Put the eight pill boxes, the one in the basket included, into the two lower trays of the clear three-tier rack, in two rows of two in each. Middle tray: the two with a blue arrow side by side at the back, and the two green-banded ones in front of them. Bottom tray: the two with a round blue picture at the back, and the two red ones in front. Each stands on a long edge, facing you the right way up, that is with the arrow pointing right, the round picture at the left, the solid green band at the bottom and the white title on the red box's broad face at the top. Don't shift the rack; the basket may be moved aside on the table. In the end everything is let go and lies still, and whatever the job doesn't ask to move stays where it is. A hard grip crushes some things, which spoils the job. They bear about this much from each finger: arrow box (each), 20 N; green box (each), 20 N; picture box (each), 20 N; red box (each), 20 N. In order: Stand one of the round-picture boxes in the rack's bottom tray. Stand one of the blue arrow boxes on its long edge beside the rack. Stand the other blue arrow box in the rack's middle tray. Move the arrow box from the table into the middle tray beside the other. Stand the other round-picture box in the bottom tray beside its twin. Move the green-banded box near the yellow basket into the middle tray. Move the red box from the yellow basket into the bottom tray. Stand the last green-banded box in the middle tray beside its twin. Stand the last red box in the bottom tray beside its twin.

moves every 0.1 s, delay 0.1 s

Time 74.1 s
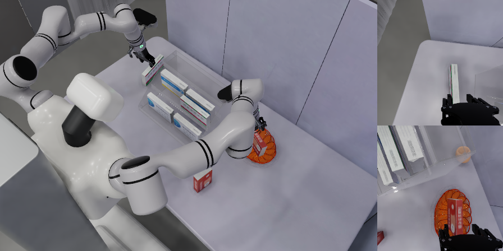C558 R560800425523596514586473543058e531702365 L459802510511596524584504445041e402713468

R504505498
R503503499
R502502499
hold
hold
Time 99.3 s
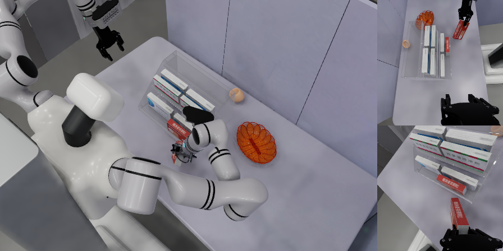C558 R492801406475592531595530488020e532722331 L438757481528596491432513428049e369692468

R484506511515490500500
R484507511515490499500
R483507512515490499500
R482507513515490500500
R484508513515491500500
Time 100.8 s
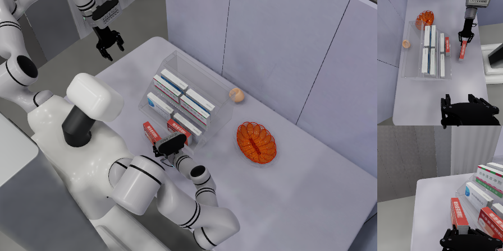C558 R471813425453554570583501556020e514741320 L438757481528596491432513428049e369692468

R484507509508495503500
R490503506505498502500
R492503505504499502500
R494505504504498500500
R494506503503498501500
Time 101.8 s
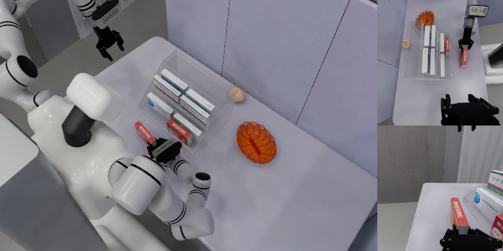C558 R465819429446543572578493562020e500751327 L438757481528596491432513428049e369692468

R498502501501500501518
R498500501500500501518
R499499501500500501513e505498501
Re505498501
hold
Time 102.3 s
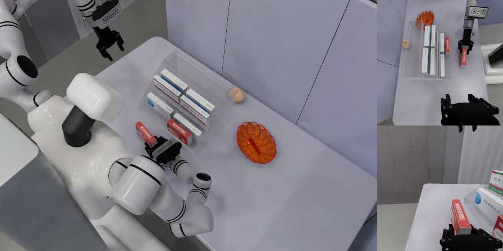C558 R464819430445542572578493563036e500751329 L438757481528596491432513428049e369692468

R501502499
hold
hold
hold
hold
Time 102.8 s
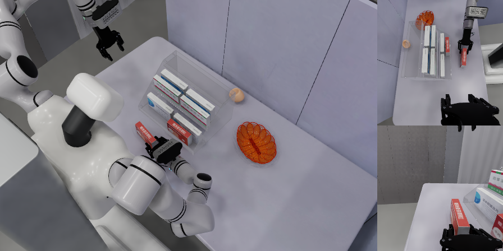C558 R465820430445542572578493563037e501751329 L438757481528596491432513428049e369692468

hold
hold
R499500500496500497508
R499499501493500494508
R500497503490500489506
R503499502487501487500
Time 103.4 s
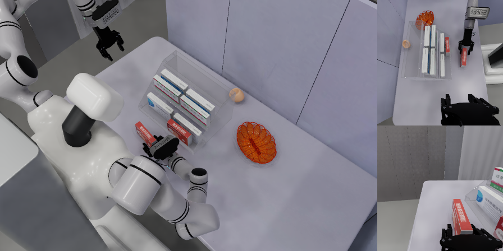C558 R463820430447550569578497562044e506747330 L438757481528596491432513428049e369692468

R504496504489499485500
R508495506490496487500
R507491508495497487500e525441575
R509491511493501486500e504462551
R502498503492507490500e497482529
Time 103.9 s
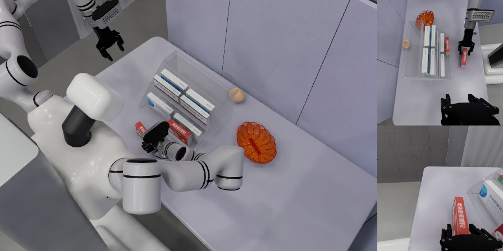C558 R463818431455568559575493565045e527725354 L438757481528596491432513428049e369692468

R501502497491506492500e497488521
R501508490491504494500e497492514
R499507490493502497500
R499502497
hold
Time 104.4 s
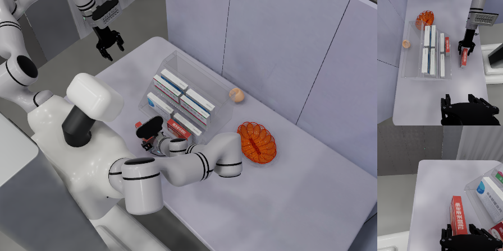C558 R464818431464575556578492562045e526721360 L438757481528596491432513428049e369692468

hold
R503493494501500501495 L505510490500501500500
R507486489502500502495 L510521480500502501500
R509489492501501501490 L508519482
R513488490502501502490 L508518483500502501500
R515484485503500503490 L510522481501501502500
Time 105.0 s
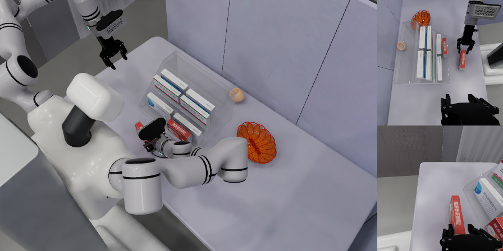C558 R466814428463573557578492562036e530719355 L441763475526596491431512429049e370695468

R521483481503500502490e516486469 L512527475500502502500
R515488487502501501490e510488482 L510517483
R516489486503499501490 L510517483500502501500
R520485482503499502490 L511521480501502501500
R527484478503500502490 L513525474500503501500
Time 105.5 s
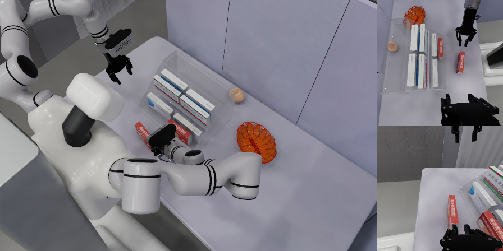C558 R473806420459568560578492562019e535715341 L445773466523597491429510430049e374701469

R518489485502501502491 L510517483e512517500
R518491484501501502493 L510517483500503501500e514518500
R521487482503500503495 L511522479
R527486478503500503495 L513526473500503502500
R519493483 L511516482
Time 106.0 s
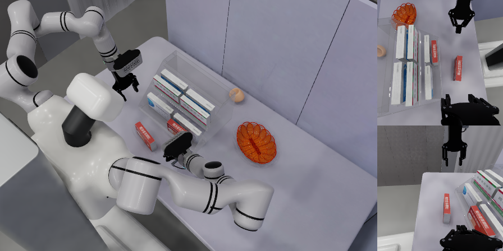C558 R483799412456563564578492562002e536711323 L449785456520598490427508432049e380709469

R518492484501501502500 L511516482
R522488482503500502500e488502465 L511521479500502501500
R527489479503501502500e486503465 L512524474500503502500
R518495482 L511516482
R513495487501500503500 L509513486500502500500
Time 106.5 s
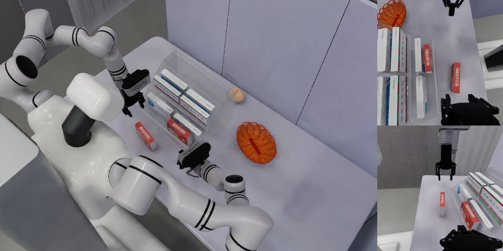C558 R494794404454559566578491562000e531711308 L454794446517598490425506434049e388716468

R513494490 L508512488
R512495490 L507512488
R508495492501500501500 L506510490500501500500
R508497494e495503492 L505508492
R507498495 L505506494
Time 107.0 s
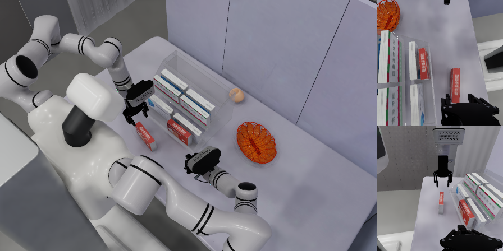C558 R499792399453557567578492562000e530710304 L456800440516598490424506436049e393721466

R504498496501500501500 L504505495500501501500
R504498496 L503504495
R503498497 L503504495
R503498497 L502504496
R505498497501500501500 L503504496
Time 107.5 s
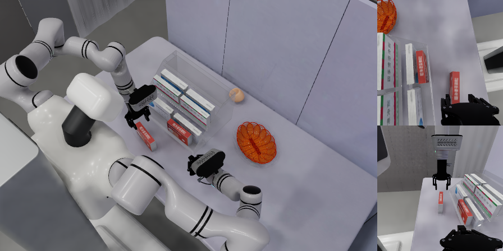C558 R501791397452556568578492562000e528710302 L458802438515598490423505437049e395722465

R504499498 L503503498
L502501499
hold
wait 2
L502511499500502500500
L502521498500503500500
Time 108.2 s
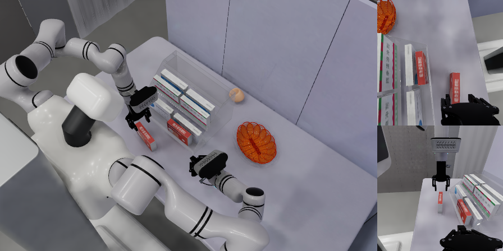C558 R503790397452555568578492562000e528711302 L458804437515598490423505437049e396723464

L501526496500503500495
L502526496499503500495
L502521497499502501490
L502516497500501501490
L501508497500501500490
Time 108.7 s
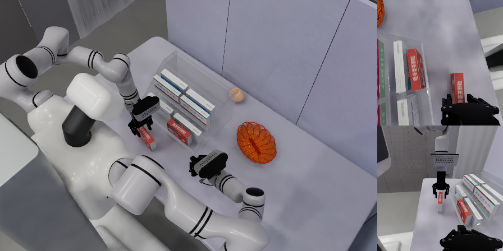C558 R503790397452555568578492562000e528711302 L459815436514598489420505441040e397728462

L501502499500501499490
L500500500500500500490
L500500500500500500490
L500500500500500500490
L500500500500500500490
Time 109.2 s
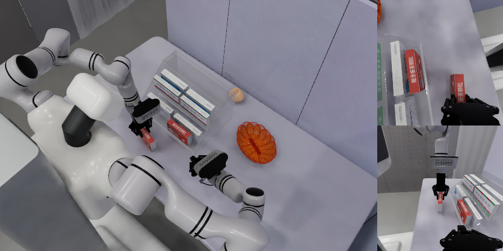C558 R503790397452555568578492562000e528711302 L459816436514598489419505441023e397729461

L500500500500500500490
L500500500500500500491
L500500500500500500495
L500500500500500500495
L500495500500500500495
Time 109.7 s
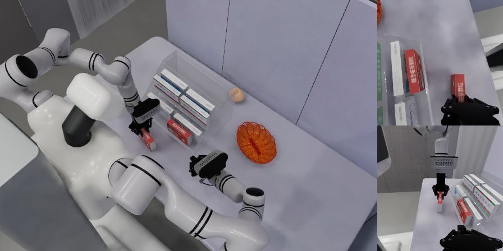C558 R503790397452555568578492562000e528711302 L459816436514598489419505441020e398729461

L500490500500500500505
L500479500
L500472501
L501481502
L500494502
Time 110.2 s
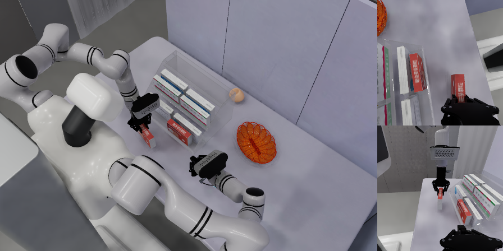C558 R503790397452555568578492562000e528711302 L460808436514598489419505441020e397726463

hold
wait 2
L486500495500497499500
L472500491501494498500
L467502504502491498500
L473503520503490498500
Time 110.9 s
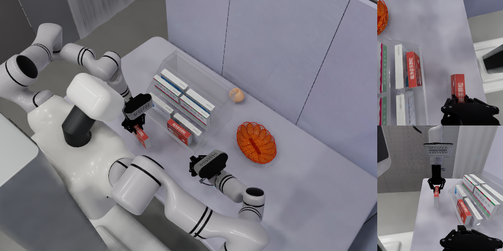C558 R503790397452555568578492562000e528711302 L453807434517598490423507437020e392726463

L492502531503491498500
L509501533502493498500
L517499531501495498500
L521497526501497498500
L526494524502498498500
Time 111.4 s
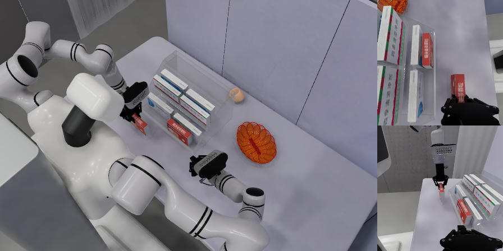C558 R503790397452555568578492562000e528711302 L453808448520598496431511428020e385724464

L525494519
L524495513501500498500
L524496512501500498500
L522502509501500498500
L517508507
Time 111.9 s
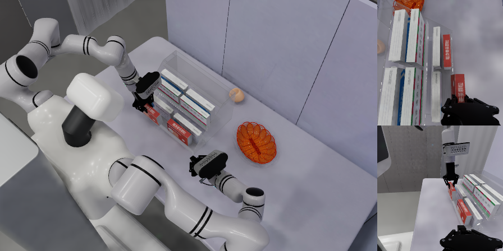C558 R503790397452555568578492562000e528711302 L464806457523597499433515428020e392723465

L510515503
L506518502
L503517500
L501515500
L500509500
